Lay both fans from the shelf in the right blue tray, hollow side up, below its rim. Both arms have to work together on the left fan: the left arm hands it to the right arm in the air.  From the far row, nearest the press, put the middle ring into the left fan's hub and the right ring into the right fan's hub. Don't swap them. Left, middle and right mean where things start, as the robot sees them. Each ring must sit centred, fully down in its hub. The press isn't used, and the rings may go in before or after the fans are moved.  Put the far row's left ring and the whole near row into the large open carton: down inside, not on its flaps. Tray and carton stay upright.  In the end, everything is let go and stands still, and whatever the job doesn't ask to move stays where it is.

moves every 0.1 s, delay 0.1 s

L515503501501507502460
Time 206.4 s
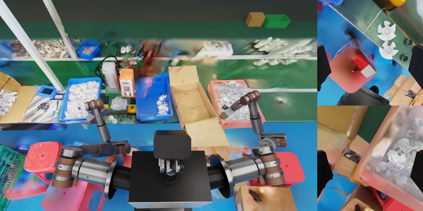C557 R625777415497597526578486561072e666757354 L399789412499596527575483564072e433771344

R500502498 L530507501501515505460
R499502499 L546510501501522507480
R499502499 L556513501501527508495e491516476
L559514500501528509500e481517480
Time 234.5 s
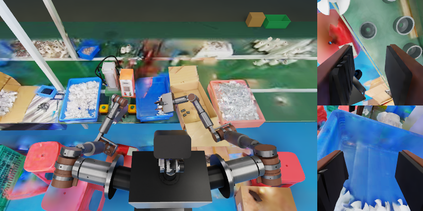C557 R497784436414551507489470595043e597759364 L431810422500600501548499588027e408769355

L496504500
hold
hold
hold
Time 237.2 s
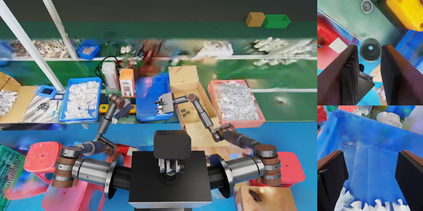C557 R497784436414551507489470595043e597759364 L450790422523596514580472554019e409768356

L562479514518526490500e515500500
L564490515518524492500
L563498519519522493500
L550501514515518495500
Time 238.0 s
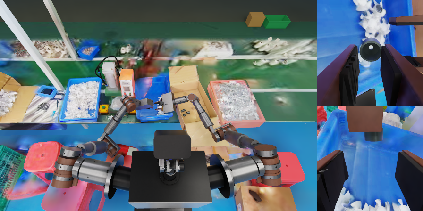C557 R497784436414551507489470595043e597759364 L489782434550580533586449493019e415767357

hold
R494502501
R488504502
R486503500500500500483
R487502499500500500483
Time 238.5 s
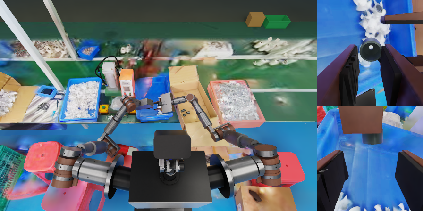C557 R494785436414551507490470595032e595758365 L489782434550580533586449493019e415767357

R491500499500499500495
R494498499
R497499499500500500484
R499500500500500500484
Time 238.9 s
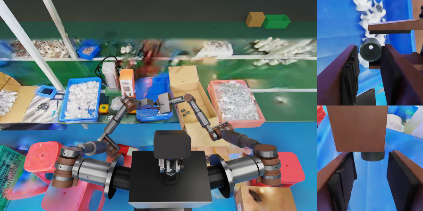C557 R491785436414551507489469594019e593757365 L489782434550580532586449493019e415767357

R500500500500500500493
R500500499500500500494
R500500500500501500494
R500500500500501500504
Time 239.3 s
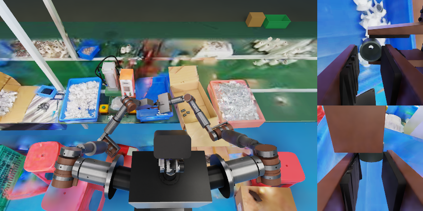C557 R491785436415552507489469594019e592757365 L489782434550580533586449493019e415767357

hold
hold
L500500500500500500514
L500499500500500500513
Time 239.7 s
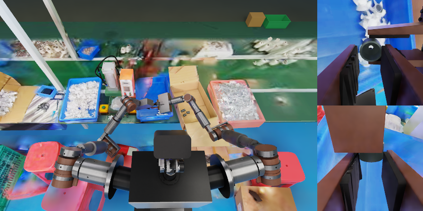C557 R491785436415552507489469595019e592757365 L488782434550580533586449493027e415767357

hold
L500500500
R500500505 L496494498e492498504
R500500511 L492488495e490497505
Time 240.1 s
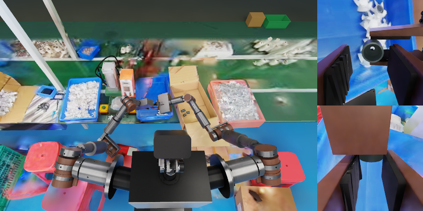C557 R491786436415552507489470595019e594756366 L488782433550580532586449494032e413767358

R523494511499500493500 L474498498498501505500
R546488510498500485500 L459511500495501509500
R558486514498501482500 L449515502494501511492
R564485514498501481500 L443517502494501513492
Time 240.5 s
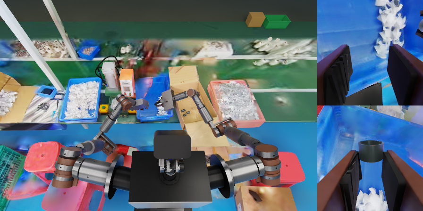C557 R506782441425566505485475596019e600751373 L473785431541587526591459495026e406765360

R565487514498501480500 L441517502494501513500
R565489516498502480500 L441518501493502513500e480493505
R564500515498502480500 L442520502493502513500e483493504
R564512514498501479500 L444521502493501513500
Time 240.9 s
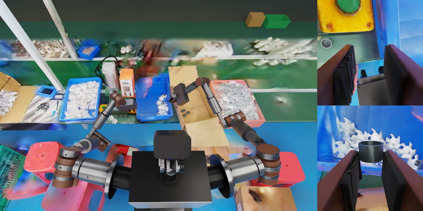C557 R534778447449586504480484597019e610742382 L447794431523596515597477495024e395762363

R560523513498501480500 L445525501493501513500
R556531512498502480500 L446528501492501513500
R554536510498502480500 L453527500493501512500
R554538510498502480500 L461525501495502510500
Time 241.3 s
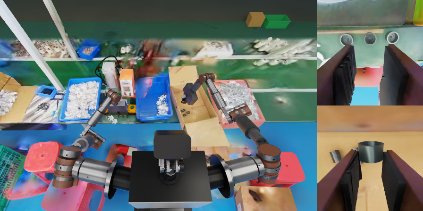C557 R559792451478598501479494598019e615736386 L424805431504600503600496496024e388759364

R541541507498501485500 L482518499497501505500
R528543505499501489500 L499510499e506504497
R514532502499500494500 L504507499
R503522500 L505506499
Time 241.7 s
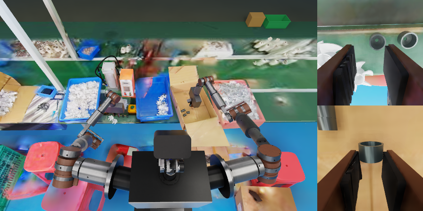C557 R574810454497600499481501598019e613734386 L420810432500600501600500494024e387758365

R500511500 L502504499
R500502499
hold
hold
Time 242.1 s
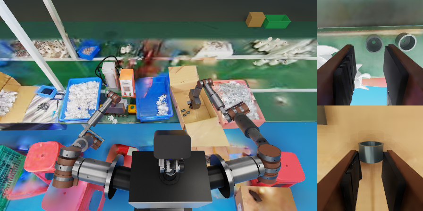C557 R574812454497600499480500598019e612734386 L420811432500600501600500495024e387759364

hold
L502501499
L505503499
L503506499
L501508499
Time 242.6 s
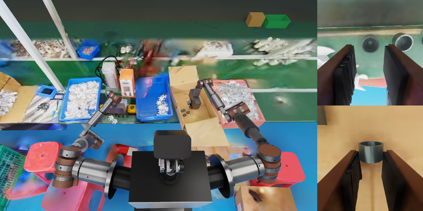C557 R574812454497600499480500598019e612734386 L421812431500600501600500494024e388759364

L500507500
L500505500
L500503500
hold
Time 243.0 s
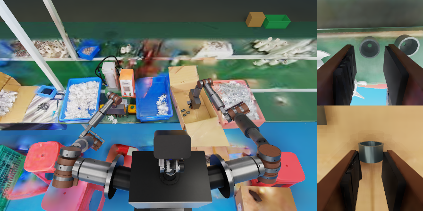C557 R574812454497600499480500598019e612734386 L421815431500600501600500495024e388760363

hold
hold
R500500500500500500514 L500502499
R500499500500501500511 L500503499
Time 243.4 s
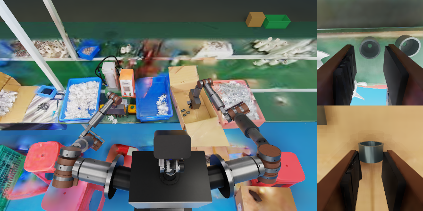C557 R574812454497600499480500598027e612734386 L421815431500600501600500495024e388760363

R500500500 L500502500500500500488
L500501500500500500488
R496483499500500501500 L506487499501500498494
R494466498500500503500 L513473498502500497494
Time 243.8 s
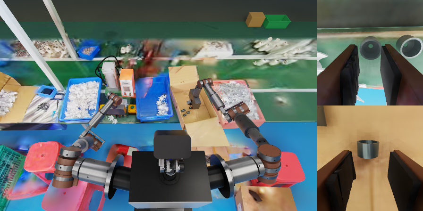C557 R573810453496600499480501598030e613734386 L422814430500600501600500494019e389761363

R477457495502499512500 L528465495504499493494
R462453492503499519500 L540461493507498488504
R456454490503498522514 L545461493508498487500
R454458489503498523514 L546462494507498488500
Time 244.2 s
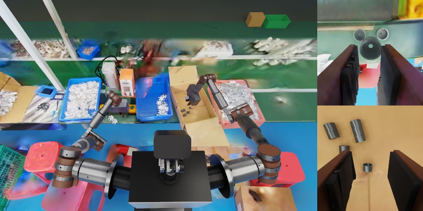C557 R558789451471596502478492597040e617738384 L437798429515598511599486496019e394762362

R449465487503499524500 L552468496507499487500e531509494
R445472486503499524500 L555473500508499486500e535509492
R441488484503498523500 L559481504507498486500
R438503482503498523500 L558489507506498488500
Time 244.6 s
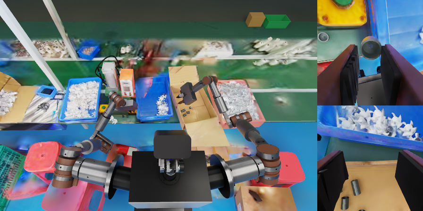C557 R535776445439579506482479596044e615747378 L461785429534591523594466496019e406766359

R436510480503499523500 L559492508506499488500
R437513479502499523500 L558494509506499488500
R444512485502499517500 L545496506505499491500
R451512490501500510500 L534497504504500493500
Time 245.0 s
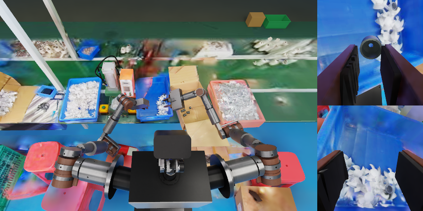C557 R509782438417556507487470595044e605758368 L485782433548582531587451493019e416768357

R467507494500500505500 L518499502501500496500
R483504496 L503501500
R490502500 Le488498506
R493503500 Le486498507
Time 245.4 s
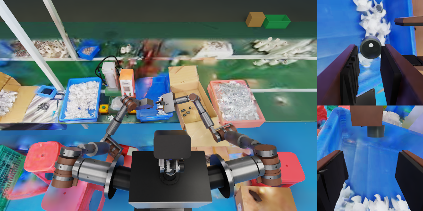C557 R499784436415552507489469594044e598759364 L489783433551580532585448494019e419768355

R496501500
hold
hold
hold
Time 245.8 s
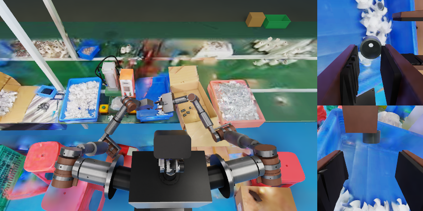C557 R498784436415551507489469594044e596759364 L489784433550580532586449493019e416768356

hold
R493504500
R486508500
R485505500500500500483
R487503499500500500483
R491500499500499500494
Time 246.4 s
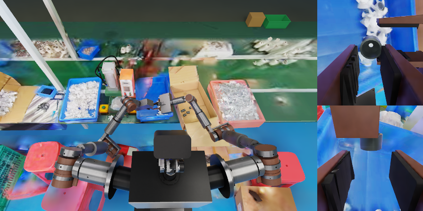C557 R492786437415551508490469595028e593757364 L489784433550580532586449494019e416768356

R494498499
R497498500500500500484
R499499500500500500485
R500500500500500500494
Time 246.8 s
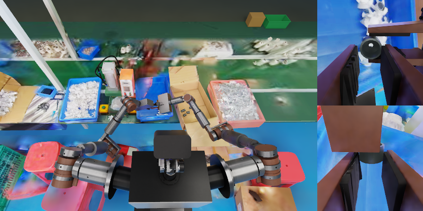C557 R491786436415552507489469594019e592756365 L489784433550580532586449494019e416768356

R500500500500500500494
R500500499499500500494
R500500499499500500504
hold
L500499500501500500514
L500499500501500500513
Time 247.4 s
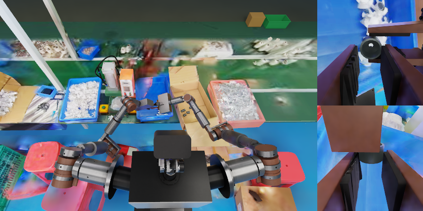C557 R491786437415552507489469594019e592756365 L488784433550580532586449494027e416768356

hold
hold
R500500506 L496494497e491498505
R500499511 L492487495e489497506
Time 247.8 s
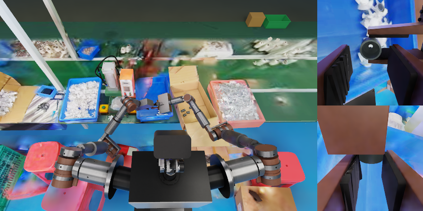C557 R490787437415552506488470595019e593756366 L488783433550580532586449493031e414767357

R524493508499501493500 L472495493497500506500
R547489503498501486500 L455503491495499511500
R560487504499501482500 L445508490495499513492
R566488504498501480500 L440511490494499515492
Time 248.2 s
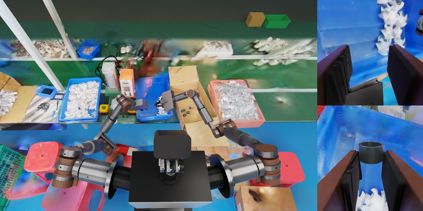C557 R506782439425566505485475596019e600753371 L471783428539588527592461497026e407766360

R567488505498501480500 L442520495494499516500
R568490505498501480500 L444528499494499516500e483498500
R567502505498502480500 L450536505494499516500e488499499
R565513505498502480500 L456542509494499515500
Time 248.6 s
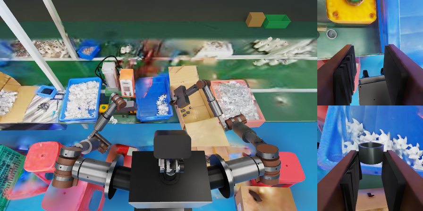C557 R535779441449586504480484597019e613747378 L447793428516597518599484500024e398764361

R562524504497502480500 L462540508494500513500
R559534503497502479500 L468536508495500512500
R556537503498502480500 L479523505497499507500
R555539502498502480500 L489511502
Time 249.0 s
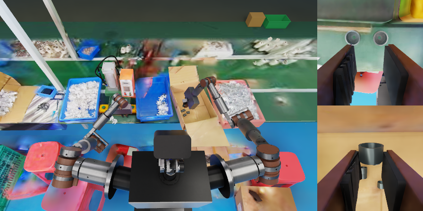C557 R561793442478597501480494598019e621744381 L433809430499600509600500502024e394763362

R543542501498501484500 L492507502
R531544501499500489500 L493507502
R516535499499500494500 L496504501
R504524498
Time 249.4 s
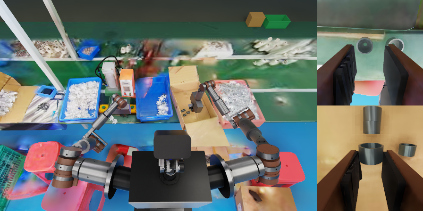C557 R576810442497600499481500598019e623744380 L431811431500599511600500502024e393763362

R501512500
R500502499
hold
hold
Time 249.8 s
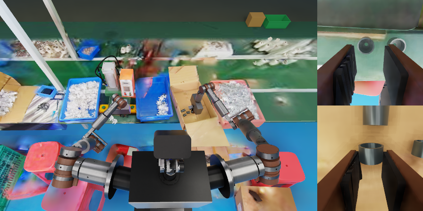C557 R576812443497600499481500598019e623745380 L431811431500599511600500502024e392763362

R501500500500500500514 L498504501
R501500500500500500512 L495508502
L497510501
L499510500
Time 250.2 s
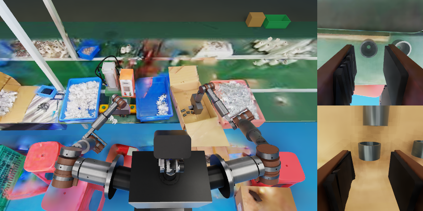C557 R576812443496600499481500598031e623745380 L430813432500599511600500502024e392763361

R497483500500500502500 L500507500
R493466499501500503500 L500505500
R477457498502499510500 L500503500
R461453497503499517500
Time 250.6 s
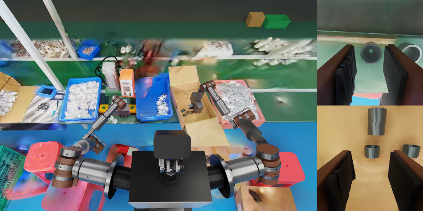C557 R570801441489599500479497598031e624745380 L430816432500599511600500502024e392764360

R453455495503499520527 L500500500500500500488
R451458494504498521527 L500500500500500500488
R446465493504499522508 L495491498500494500494
R441473491504499522500 L490482497500487500494
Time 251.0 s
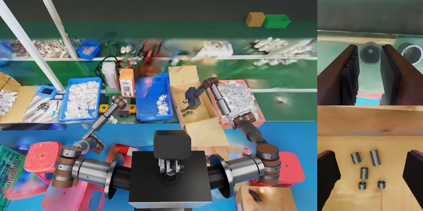C557 R549782439458591505480486597058e621748378 L429815431499599510600501505019e392764360

R437483490504498522500 L482485496500476500494
R436491490503498522500 L475490494499467499504
R435495489503499521500 L473491494500464499500
R435498488503499520500 L472491494501464500500e514509490
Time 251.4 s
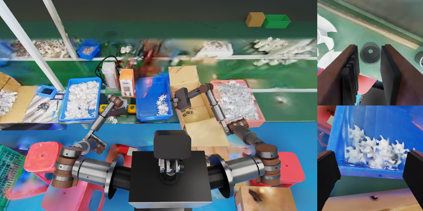C557 R521776435431572509485474595058e612755371 L418809429495600508587500549019e394766358

R441503491502499515500 L476492494500469500500e515507492
R450507493501499510500 L481494495501474500500
R468506496500499505500 L486500499501486501500
R484503498 L491507502
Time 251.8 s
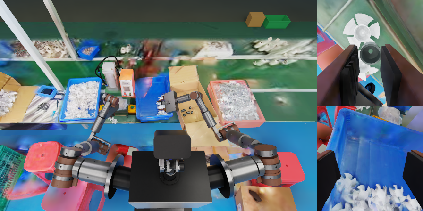C557 R500778432419558509489469595058e601760365 L410807427491599507563500578019e397768355

R490502500 L493508501
R493503500 L493507500
R496501500 L496503500
hold
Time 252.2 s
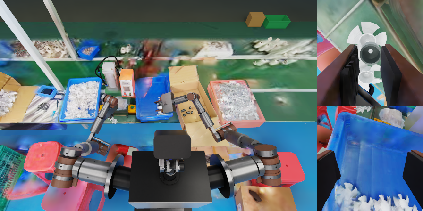C557 R498780432419558509489470595058e598759364 L408809427491599507563500578019e396769354

hold
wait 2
L497505501
L495509501
L497505500
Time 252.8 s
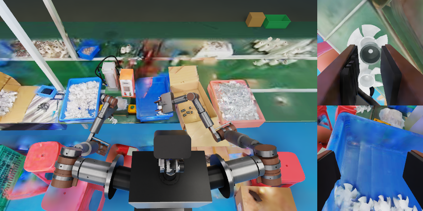C557 R498779432419558509489470595058e598759364 L407811427491599507563500578019e395769354

hold
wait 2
L500501500
L500502501
L499503501
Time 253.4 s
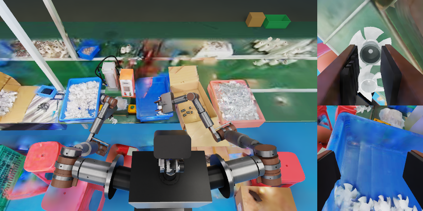C557 R498779432419558509489470595058e598759364 L406812427491599507563500578019e395769353

L500505500
L500503499
hold
hold
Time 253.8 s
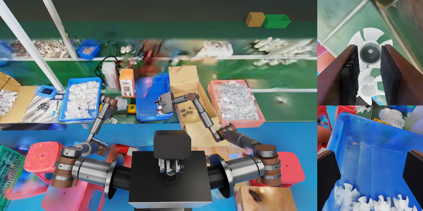C557 R498779432419558509489470595058e598759364 L406813428491599507563500578019e395769353

hold
L500500501500500499514
L500500500500500499509
hold
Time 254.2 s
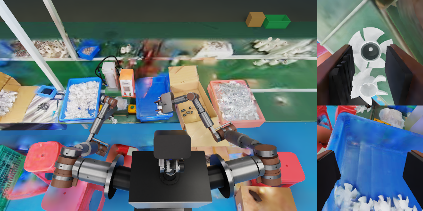C557 R498779432419558509489470595058e598759364 L406813428492599507563500578029e395769353

hold
L506492501500506500500
L513483502499511500500
L527485504500523500500
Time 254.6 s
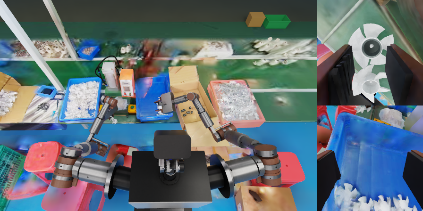C557 R498779432419558509489470595058e598759364 L408811427492600506569501573028e395768354

L538489506500534499500
L542495506500536499500
L544499506500536500500
L537501504501532501500
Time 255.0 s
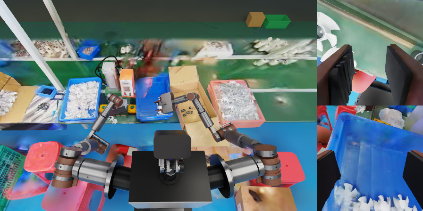C557 R498779432419558509489470595058e598759364 L426808430497600509597500526028e396765359

L531501504501527500500e508496507
L520505502500514500500e510499503
L512508500
L509507499
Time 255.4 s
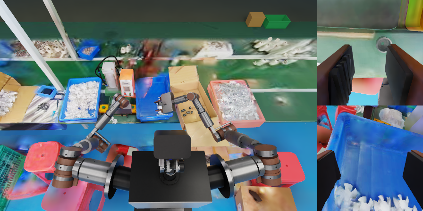C557 R498779432419558509489470595058e598759364 L436810432499599511600501501028e398764362

L507506500
L503504500
hold
hold
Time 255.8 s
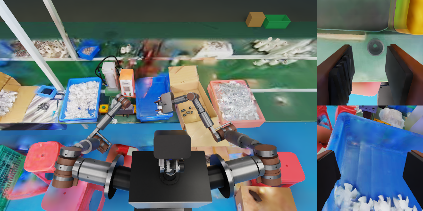C557 R498779432419558509489470595058e598759364 L437811432499599511600501501028e400764362

hold
L503504500
L506508501
L504509500
L501509500
L500507500
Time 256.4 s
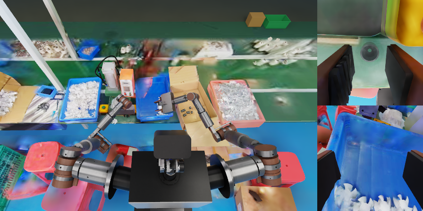C557 R498779432419558509489470595058e598759364 L439814433500599511600500501028e400764362

L500505499
L500502499500500500495
L500500500500500500495
hold
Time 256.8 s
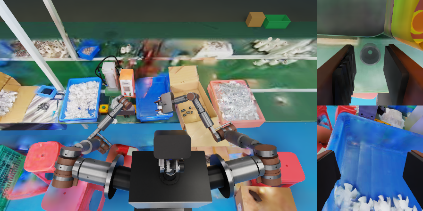C557 R498779432419558509489470595058e598759364 L439815432499599511600500502024e400764361

hold
hold
hold
L500501500500500500489
L500501500500500500489
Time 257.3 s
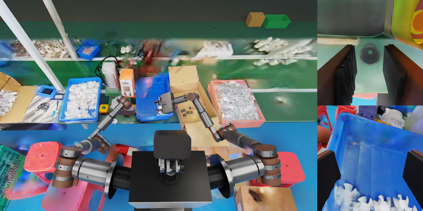C557 R498779432419558509489470595058e598759364 L439815432499599511600500502019e400765361

L493491495500496500494
L485481491500493500494
L471483483500486500494
L459487475500480500504
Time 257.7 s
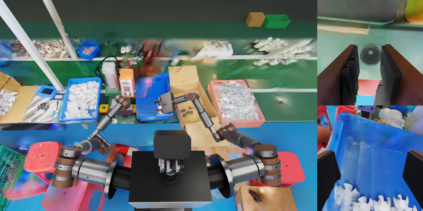C557 R498779432419558509489470595058e598759364 L433810428498599511599500514019e398766358

L462490476500482499500
L466492479500484500500
L478500490500491500500
L489508499e498504492
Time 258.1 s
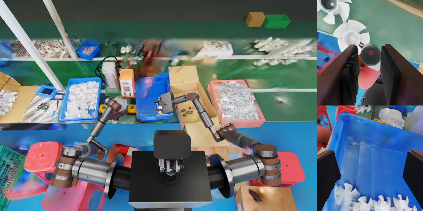C557 R498779432419558509489470595058e598759364 L418807419496599510593500536019e393771351

L493508501e500503494
L493507501
L496504500
hold
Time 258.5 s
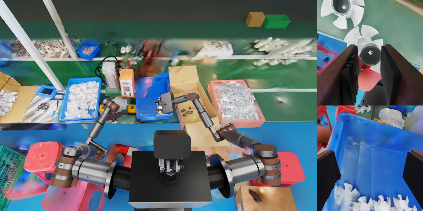C557 R498779432419558509489470595058e598759364 L416809420496599510593500536019e392771349

hold
hold
L498503501
L495505501
L495505500
